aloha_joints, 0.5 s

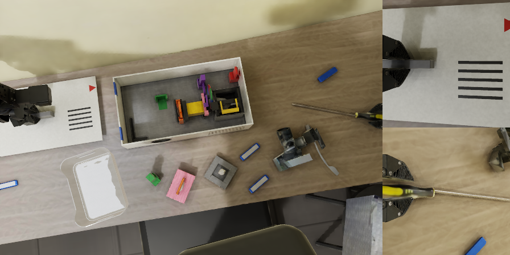R joints 99 -106 -34 -53 -48 -39 44, 313 -537 19, 10 41 -90, 97 -25 -1, 27. L joints 83 126 42 -70 26 5 -47, 465 456 42, 0 -2 -100, -100 0 0, 14. Camera 202 34 990, 16 -3 -99, -16 -99 0
[1.441, 2.205, 0.726, -1.227, 0.451, 0.090, -0.827, 0.13, 1.735, -1.850, -0.600, -0.925, -0.841, -0.682, 0.775, 0.25]

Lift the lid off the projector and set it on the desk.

[1.441, 2.206, 0.727, -1.230, 0.452, 0.091, -0.826, 0.29, 1.735, -1.849, -0.601, -0.923, -0.841, -0.683, 0.774, 0.43]
